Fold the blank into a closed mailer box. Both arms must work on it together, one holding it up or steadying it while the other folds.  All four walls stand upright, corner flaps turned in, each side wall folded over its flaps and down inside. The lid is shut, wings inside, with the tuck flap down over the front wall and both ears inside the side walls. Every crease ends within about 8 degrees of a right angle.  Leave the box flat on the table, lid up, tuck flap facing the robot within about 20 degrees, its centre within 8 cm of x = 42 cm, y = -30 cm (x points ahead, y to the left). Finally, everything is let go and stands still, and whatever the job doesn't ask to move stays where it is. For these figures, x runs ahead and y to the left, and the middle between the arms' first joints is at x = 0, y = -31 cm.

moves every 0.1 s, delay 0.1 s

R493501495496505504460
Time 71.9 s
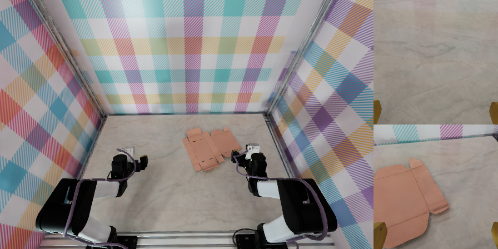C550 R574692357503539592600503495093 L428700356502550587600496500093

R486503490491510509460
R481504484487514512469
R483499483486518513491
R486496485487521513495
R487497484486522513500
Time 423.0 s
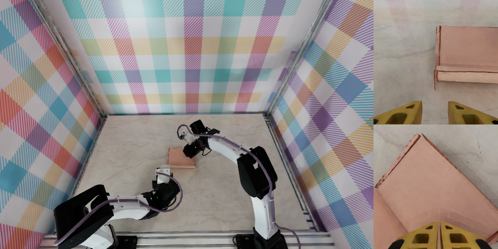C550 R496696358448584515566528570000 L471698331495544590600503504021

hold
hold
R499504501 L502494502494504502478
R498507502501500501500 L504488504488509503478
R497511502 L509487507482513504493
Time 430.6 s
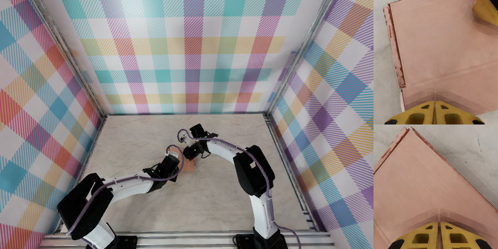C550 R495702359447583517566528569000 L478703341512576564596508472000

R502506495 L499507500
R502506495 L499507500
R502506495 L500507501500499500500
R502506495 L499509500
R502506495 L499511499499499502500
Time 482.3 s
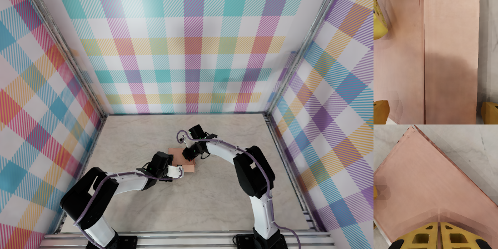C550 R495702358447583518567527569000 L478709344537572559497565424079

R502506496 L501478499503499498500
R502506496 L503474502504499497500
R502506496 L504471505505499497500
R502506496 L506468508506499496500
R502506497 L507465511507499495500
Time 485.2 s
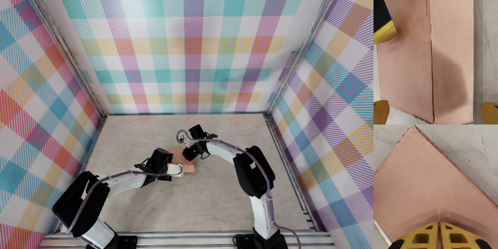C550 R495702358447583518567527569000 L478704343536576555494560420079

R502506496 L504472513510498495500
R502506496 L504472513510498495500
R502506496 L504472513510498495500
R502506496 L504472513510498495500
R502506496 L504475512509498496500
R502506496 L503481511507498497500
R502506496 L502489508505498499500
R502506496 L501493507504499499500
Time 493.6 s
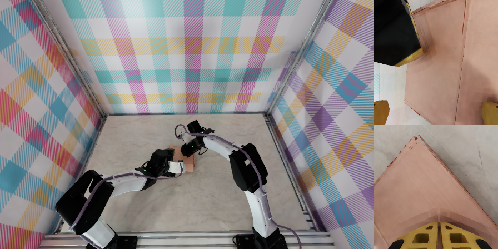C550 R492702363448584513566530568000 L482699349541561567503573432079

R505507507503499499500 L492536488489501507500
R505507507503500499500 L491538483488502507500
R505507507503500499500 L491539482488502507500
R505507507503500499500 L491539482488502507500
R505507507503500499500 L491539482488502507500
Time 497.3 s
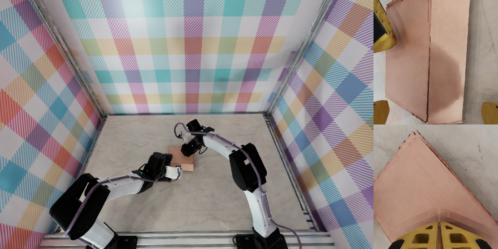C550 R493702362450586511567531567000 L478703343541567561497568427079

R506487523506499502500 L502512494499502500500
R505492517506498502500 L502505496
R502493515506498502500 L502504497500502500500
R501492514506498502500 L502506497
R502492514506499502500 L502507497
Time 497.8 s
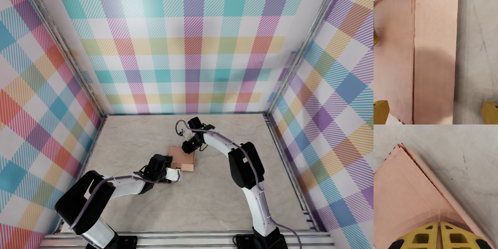C550 R494702367450586512567530568000 L478708342541568560496568426079

R501495514506499502500 L502505498
R501498514506499502500 L502505497
R501499514506499502500 L501505497
R502502512505499502500 L500505496
R503504511505499501500 L500505496
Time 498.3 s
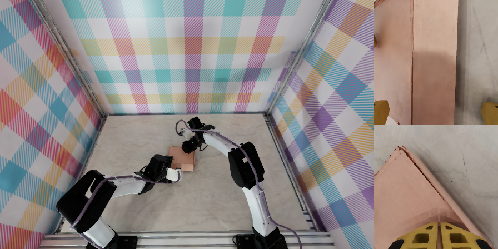C550 R494702367449585513567530568000 L479708342542568560495568427079

R504507509504499501500 L500506496
R504507508503499500500 L500505496
R505507507503499500500 L500506496
R505507507503499500500 L500506496
R505507507503499500500 L500506496
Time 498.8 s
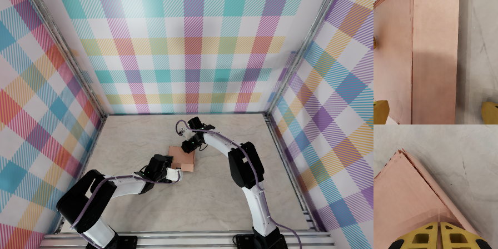C550 R493702368448584513567530568000 L479708342542568560495568427079

R505507507503499500500 L500506496
R505507507503499499500 L500506496
R505507507503499499500 L500506496
R505507506503499499500 L499506496
R505507507503499499500 L499506495
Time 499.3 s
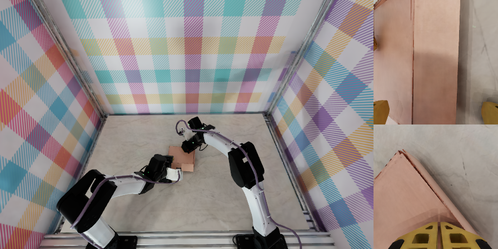C550 R493702368448584513566530568000 L479708342543567561495568427079

R505507507503499499500 L500506498497500501500
R505507507503499499500 L500506501497500501500
R505507507503499499500 L500506504497500501500
R505507506503499499500 L499506507497500502500
R505507507503500499500 L498506508497500502500
R505507507 L497506507497500502500
R505507507 L497506504497500502500
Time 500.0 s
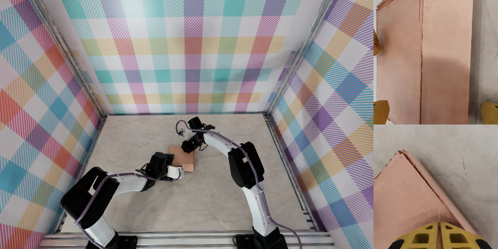C550 R493702368448584513566530568000 L480708346543567560496569427079

R505507506 L496506503497500503500
R505507506 L496505504497500503500
R505507506 L496505504497499503500
R506507506 L496505502497499503500
R506507506 L496506499496499502500
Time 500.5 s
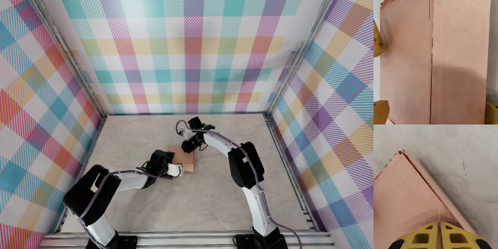C550 R493702368448584514566530568000 L480708348544566561496569428079

R506507506 L496505499497499502500
R506507506 L496505498497499502500
R505507506 L496506498497499503500
R506507506 L496506498497499503500
R506507506 L496505498497499503500
R506507506 L496506498496499503500
R505507506 L496506498497499503500
R505507506 L496506498497499503500
R506507506 L495505498497499502500
R506507506 L495505498497499502500
R506507506 L496505498497499502500
R506507506 L495505498497499502500
R506507506 L495505498497499502500
R506507506 L496506498497499502500
R506507506 L496505498497499503500
R506507506 L496505498497499503500
R506507506 L495505498497499502500
R505507506 L495505498497499502500
R506507506 L496506498497499503500
R506507506 L495505498497499503500
R506507506 L495505498497499503500
R506507506 L496505498497499502500
R506507506 L496505498497499502500
R506507506 L495504497496499503500
R506507506 L495502497496499503500
R506507506 L495500497496499503500
R505507506 L495498497496499503500
R506507506 L495495498497499503500
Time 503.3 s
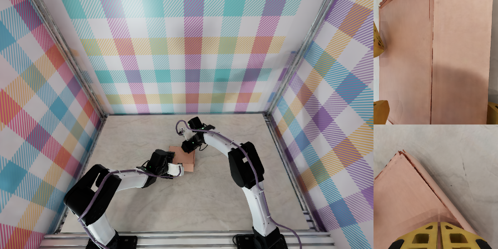C550 R493702368448584514566530568000 L480708348543567560495568427079

R506507506 L495492498497499502500
R506507506 L495490499
R506507506 L496487499
R506507506 L496485499
R506507506 L497482500
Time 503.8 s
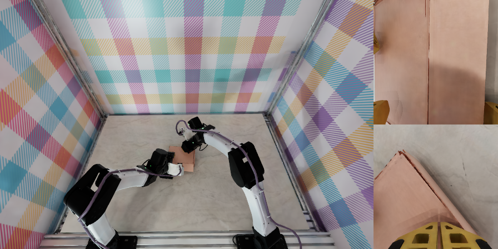C550 R493702368448584514566530568000 L480708348542570558494566425079

R506507506 L498479501
R506507506 L499476503
R505507506 L500476504503499499500
R506507506 L500478504503499499500
R506507506 L499480504503499499500
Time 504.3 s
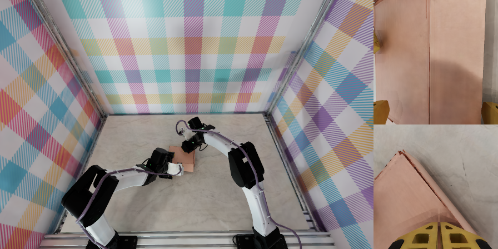C550 R493702368448584514566530568000 L480707347541571557493565424079

R506507506 L499481503503499499500
R505507506 L499481504503499499500
R505507506 L499481504503499499500
R506507506 L499481504503499499500
R506507506 L499481504503499499500
R506507506 L499481504503499499500
R506507506 L500483504503499499500
R506507506 L500490503
R506508504 L500495503
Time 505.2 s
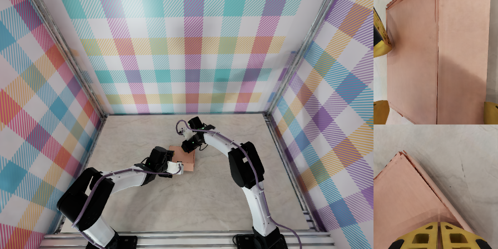C550 R493702369447584514566530569000 L480703348542570558494566425079

R506508504 L499497502
R505508504 L499497502
R506508504 L499497502
R506508504 L500497502
R506508504 L500497502
R506508504 L500498502
R505508504 L499498502
R506508504 L500497502
R506508504 L499498502
R506508504 L499498502
R506508504 L500497502
R506508504 L500497502
R505508504 L500497502
R505508504 L499498502
R506508504 L499498502
R506508504 L499496501
R506508504 L499495500
R506508504 L499493499
R506508504 L499493498
R506508503 L499493498
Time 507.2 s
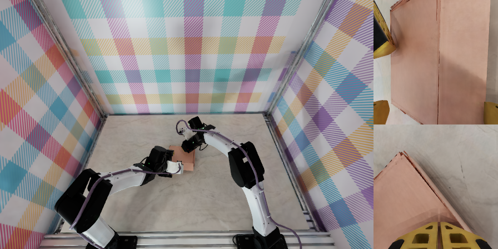C550 R493702369447584515566530569000 L479702347542570558494566425079

R506508503 L500493498
R506508502 L500496498
R506508502 L501498499
R506508502
R506508502
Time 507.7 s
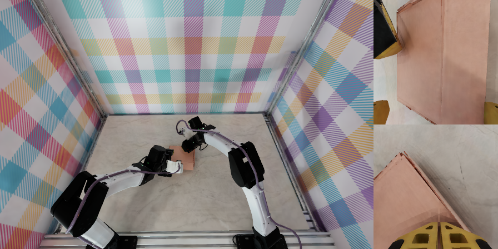C550 R493702369447583515566530569000 L479699347542569559494567426079

R506508502
R506508502
R506508502
R506508502
R506508502
R506508502
R506508502 L499499499
R506508502 L499498498
R506508502 L499497497
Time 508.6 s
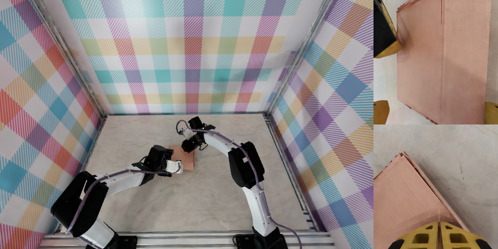C550 R493702369447583515566530569000 L479699347542569559494566426079

R506508502 L500495497
R506508502 L500495496
R506508502 L501495496499500500500
R506508502 L501495496
R506508502 L502494497
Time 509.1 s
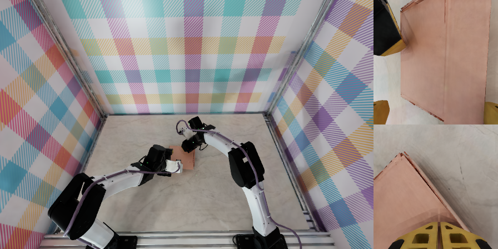C550 R493702369447583515566530569000 L479697347541569559495567426079

R506508502 L502494497
R506508502 L502493498
R506508502 L502495498
R506508502 L502496498
R506508502 L502499498
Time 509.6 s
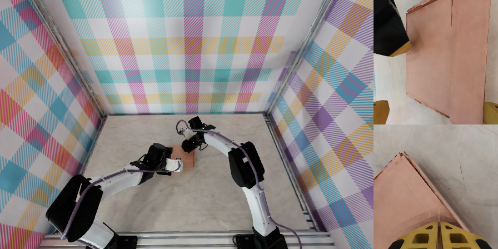C550 R493702369447583515566530569000 L479695347541569559495567426079

R506508502 L501500497
R506507502 L501500497
R506507502 L501500497
R506507502 L501500497
R506507502 L501500497
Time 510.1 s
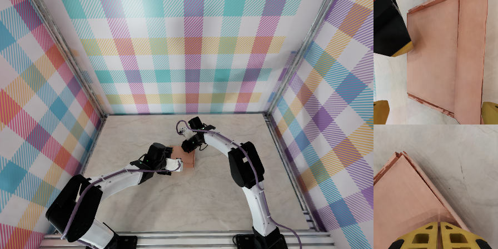C550 R493702369447583515566530569000 L479695347541569559495567426079

R506507502 L502500497
R506507502 L502500498
R506507502 L502501498
R506507502 L501501498
R506507502 L501501498
R506507502 L501501498
R506507502 L501501498
R506507502 L501501498
R506507502 L501501498
R506507502 L501501498
R506507502 L501501498
R506507502
R506507502
R506507502 L499500492
R506507502 L497500486
R506507502 L496499482501500500500
R506507502 L494502479501499500500
R506507501 L493505483500493496464
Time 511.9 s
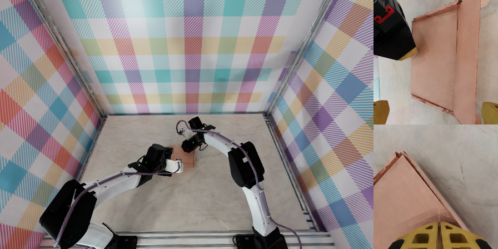C550 R493702369447583515566530569000 L480691344543567560495568427079

R507508501500499497500 L493505489501487490464
R508499496500499497500 L492504494501482486481
R508490492499499497500 L493501497502479483500
R508481490 L494498499503478482500
R508471489500500498500 L494496499503478481500
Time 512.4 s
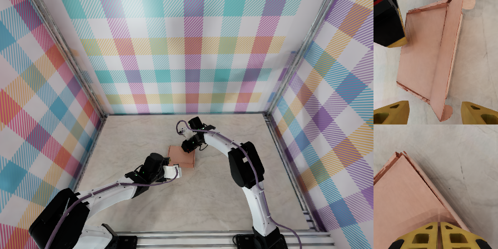C550 R493702369447583515566530569000 L478693338541566563510566425044

R508471491 L493496499503477480500
R508471493502500498500 L492496499503477480500
R507471496 L492496499503476480500
R506471497503500500500 L492496499503476480500
R506471497503500500500 L491496499503476479500
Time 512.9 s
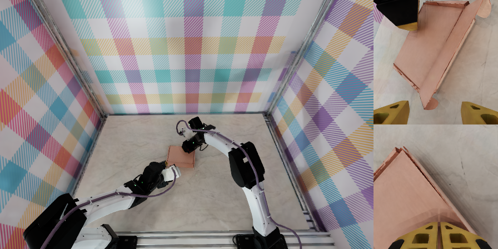C550 R494702368448584514566530568000 L476694334536558573543559432044

R506471497503500500500 L490496499504476479500
R506471497503500500500 L489497499504476479500
R506471497503500500500 L490497500504476479500
R506471497503500500500 L489499501504476479500
R504471499504500500500 L488501502504476479500
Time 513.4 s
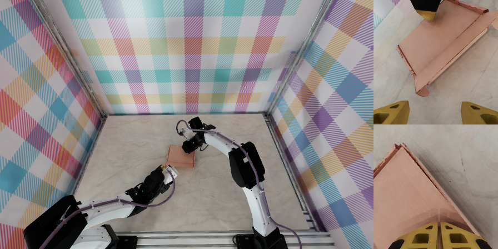C550 R495702367449585512567530568000 L475694331528552581570547446044

R500473502505500502500 L487505503503476480500
R497478505506499503500 L487510503501476481500
R497485505505499503500 L486513503501476482500
R497489505504499502500 L486514503501476482500
R497488505504499502500 L485514503501478483500
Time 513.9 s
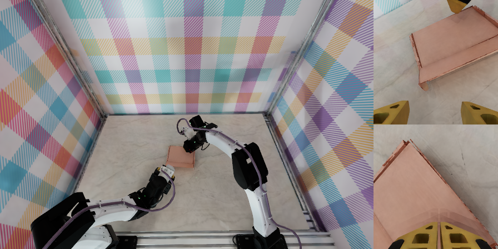C550 R496698366450586513567529568000 L473695331520546586588531463044

R497487506504500503500 L485513503501479485500
R496487507504500503500 L486511503501482487500
R496487507504500503500 L488512501500483488500
R496487506504500503500 L491512501500484488500
R496487507504500503500 L493512501500486489500
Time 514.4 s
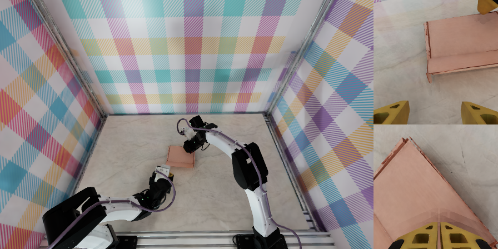C550 R496698365451586512568529568000 L470698332509546589598512484044

R496487507505500503500 L494509502501489492500
R496487507505500503500 L494505504502492495500
R496487507505500503500 L495502504502494498500
R496486507505500503500 L496501504502496499500
R495486507505499503500 L496502504502496500500
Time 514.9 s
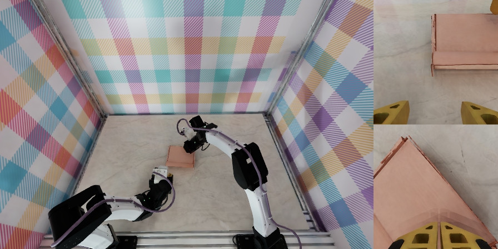C550 R496698365451586512568529568000 L470701332506547588600503492044

R495487507504500503500 L496502504502497501500
R496488507504500503500 L496502503502497501500
R496488507504500503500 L496502503502497501500
R496488507504500503500 L496502504502497501500
R495488507504499503500 L496502503502497502500
R495488507504499503500 L496502504502497502500
R495488507504499503500 L496502504502497502500
R495488507504499503500 L496502503502497502500
R495488506504499503500 L496502503502497502500
R495488506504500503500 L496502504502497502500
R495488506504500503500 L496502504502497502500
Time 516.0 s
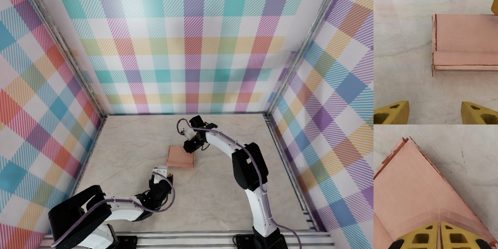C550 R496698365451586512568529568000 L469701332506547588600502493044

R495489506504500503500 L496502503502497502500
R496491506503500503500 L496502503502497502500
R496492506503500503500 L496502504502497502500
R496493506503500503500 L496502503502497502500
R495493505503500502500 L496502503502497502500
R495493505503500502500 L496502503502497502500
R496493505503500502500 L496502503502497502500
R497493506503500502500 L496502503502497502500
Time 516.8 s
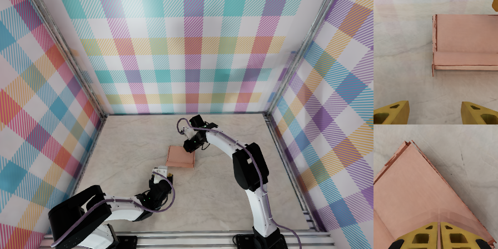C550 R496697366450586513567528568000 L469701332505547588600502493044

R496493505503500502500 L497502503502498501500
R496493505503500502500 L499500503
R496493505503500502500 L500499502
R496493506503500502500 L500499502
R496493505503500502500
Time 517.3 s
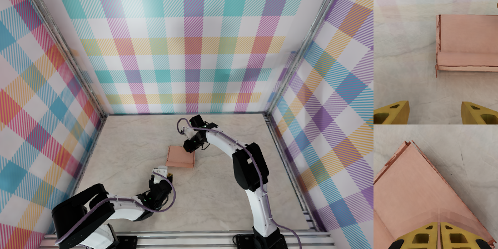C550 R496697366450586513567528568000 L469701332503546589600503495044

R497493505502500502500
R497493505502500502500
R497493505502500502500 L503502509501500497480
R496494505502500502500 L507504516502501494480
R496494504502500502500 L507509521501501494489
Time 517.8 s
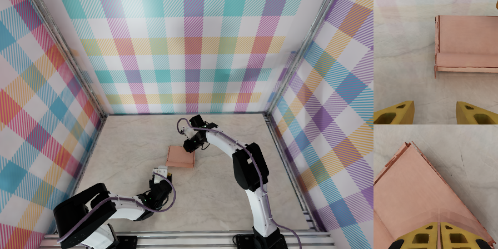C550 R496697366450586514567528568000 L469701332503545589600503495035

R497495504 L506510523501501494500
R498496503 L506505517500503495500
R498496503 L507503515500504497500
R497496503 L506502514499504498500
R497496503 L505504516499504499500
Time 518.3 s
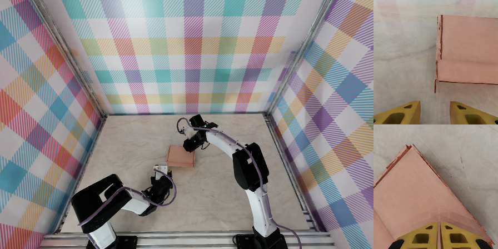C550 R496696366450585514567528569000 L470705339502544590600499498024

R497496503 L504505515498504500500
R498496503 L504505512498504500500
R498496503 L504504511499504500500
R498496503 L504504510499504500500
R497496502 L502505510498503500500
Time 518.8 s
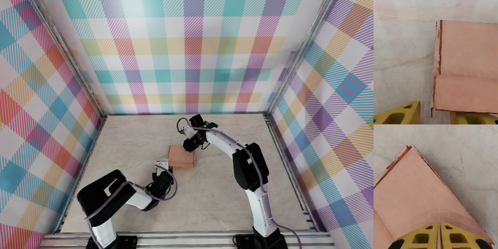C550 R496696366450585514567528569000 L470706344502544590600499498024

R497496502 L503504510498503499500
R497497502 L502503507499503499489
R498497502 L501504503498503500489
R498497502 L501504501498503500494
R498497502 L501503501498503500500
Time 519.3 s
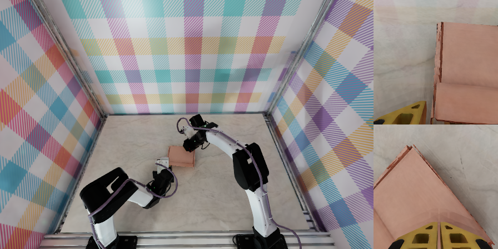C550 R496696366450585515567528569000 L470707346502544590600499499014

R498497502 L501503501498503500500
R498497502 L501503501498503500500
R498497502 L501503502498503500500
R498497502 L501503501498503500500
R498497502 L501503501498503500500
R499498502 L502503501499503500500
R499498501 L502503501499503500500
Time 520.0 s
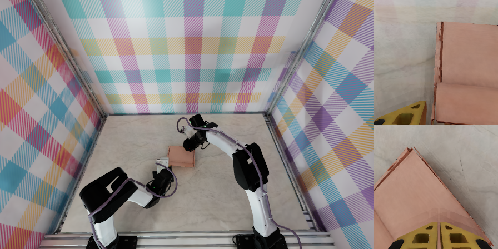C550 R496696367449585515567528569000 L470707347502544590600499498014

L501502501
L501502501
L501502501
L501502501
L501502501
L501502500
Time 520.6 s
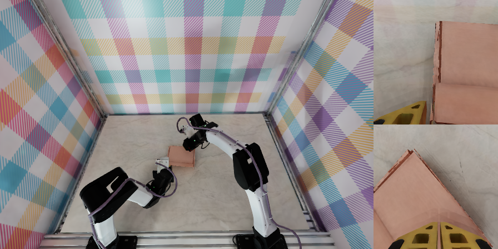C550 R495695367449585516567528569000 L470707347503544590600499497014

L501502499
hold
hold
hold
hold
L499502499499500501491
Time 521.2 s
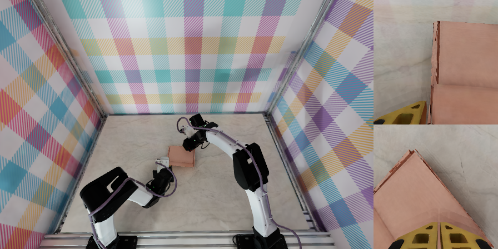C550 R495695367449584515567528569000 L471707347505545589600498496014

L499501499499500501491
hold
hold
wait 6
L499501499499500501507
L499501499499500501507
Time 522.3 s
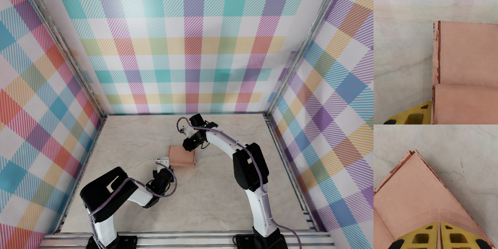C550 R495695367449584515567528569000 L471707347505545589600498496001

L499501500500500500505
hold
hold
hold
L499500500500499500516
L498500499500499501516
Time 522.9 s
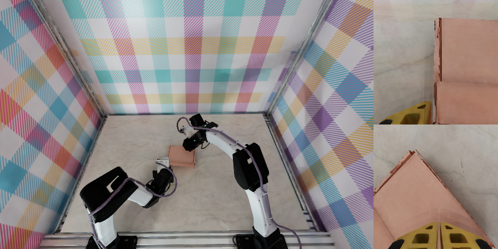C550 R495695367449584515567528569000 L470708347504546589600499496009

L496497491500499501509
L495495485499498502500
L494493479499498502500
L494492483500498502500
L497487479501498500500
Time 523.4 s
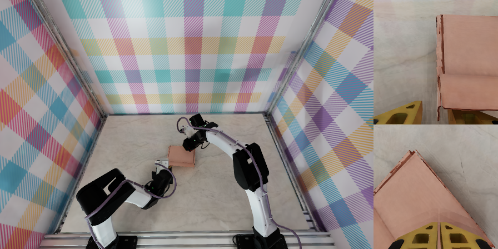C550 R495695367449584515567528569000 L470707344504547588600501495021

L498484475502498498500
L497486478502498498500
L496490486502497498500
L492498494501495500500
L492501494500496501500
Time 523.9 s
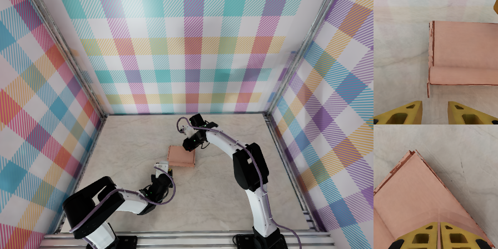C550 R495695367449584515567528569000 L471702339507545589600498493021

L493500494500496501500
L493500494500496501500
L494500494500496501500
L494499495501497500500
L495498495501497500500
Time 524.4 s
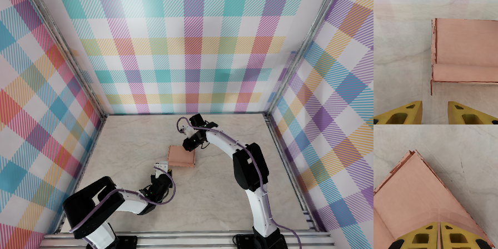C550 R495695367449584515567528569000 L470703339506546589600499494021

L495498495501497500500
L496498496501497500500
L496497496501497500500
L496497496501497500500
L496497495501497500500
L496497496501497500500
L496497496501497500500
L496497496502497500500
L496497496502497500500
L496497496502497500500
L496497496502497500500
L496497496502497500500
L497497497501497499500
L498496498
L498496499
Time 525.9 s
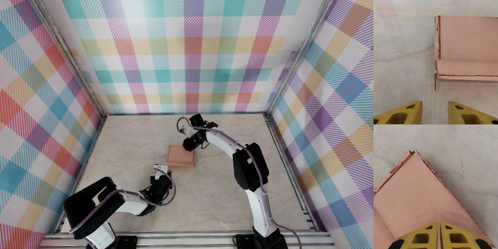C550 R495695367449584515567528569000 L470704338504546589600500495021

L499497499
hold
hold
hold
R498504501501500500500 L495498493492503499528
R496508502 L491497488485505499528
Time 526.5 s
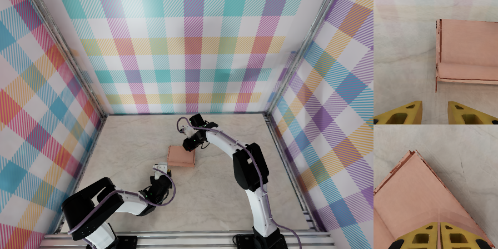C550 R495695367449584515567528569000 L469702338504545589600499496027

R495513503 L497489497484506494515
R494517503 L503488508484506490500
R495521501 L508495523485505489500
R497525499 L512496532488504487500
R498529497 L510497525493503490500
